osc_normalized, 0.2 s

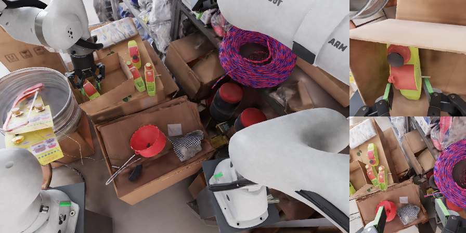R 349 -229 400, 47 2 -88, 1 -100 -2, 88. L 429 171 41, -27 5 -96, 46 -87 -17, 58. Camera -106 -7 718, 47 -17 -87, -19 -98 9

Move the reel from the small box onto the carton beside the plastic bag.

[0.000, 0.000, 0.000, 0.000, 0.000, 0.000, -1.00, -0.016, 0.002, -0.049, 0.000, 0.000, 0.000, -0.24]
